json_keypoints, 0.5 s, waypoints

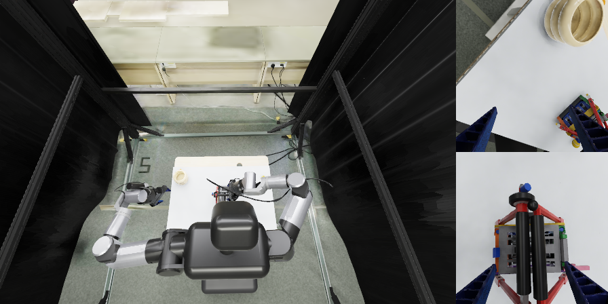R 304 -8 200, 2 50 -87, 100 -2 1, 80. L 291 401 211, 23 -28 -93, 71 -61 36, 85. Camera 40 -1 1440, 42 -1 -91, -2 -100 1
{"right": {"points": [301.7, -68.5, 303.6, 253.8, -7.3, 199.4, 353.9, -9.6, 200.1]}, "left": {"points": [263.4, 434.4, 322.9, 328.4, 369.1, 229.8, 253.8, 433.0, 192.3]}}

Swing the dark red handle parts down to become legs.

{"right": {"points": [301.5, -55.6, 279.9, 253.5, 5.7, 175.9, 353.2, 3.2, 176.3]}, "left": {"points": [263.2, 434.4, 322.8, 328.3, 369.0, 229.8, 253.7, 433.0, 192.1]}}
